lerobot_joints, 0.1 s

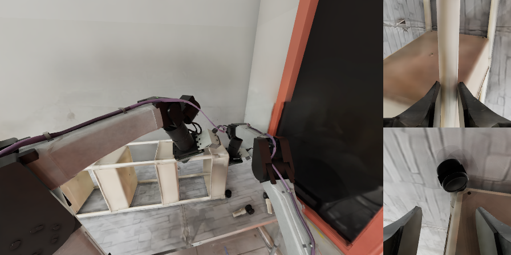R joints 8 145 136 -71 -7 86, 513 -106 74, 15 15 -98, -96 -20 -18, 50. L joints -32 86 93 -66 0 51, 308 73 262, 43 -26 -86, -90 -18 -40, 15. Camera -83 10 557, 92 8 -39, 7 -100 -3
{"right_j1.pos": 7.5, "right_j2.pos": 144.5, "right_j3.pos": 135.8, "right_j4.pos": -71.4, "right_j5.pos": -7.4, "right_j6.pos": 85.6, "right_grip.pos": 58, "left_j1.pos": -31.8, "left_j2.pos": 86.3, "left_j3.pos": 92.9, "left_j4.pos": -66.1, "left_j5.pos": -0.3, "left_j6.pos": 51.2, "left_grip.pos": 17}

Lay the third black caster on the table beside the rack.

{"right_j1.pos": 7.4, "right_j2.pos": 144.7, "right_j3.pos": 136.0, "right_j4.pos": -71.5, "right_j5.pos": -8.5, "right_j6.pos": 85.6, "right_grip.pos": 57, "left_j1.pos": -31.8, "left_j2.pos": 86.3, "left_j3.pos": 92.9, "left_j4.pos": -66.1, "left_j5.pos": -0.3, "left_j6.pos": 51.2, "left_grip.pos": 0}
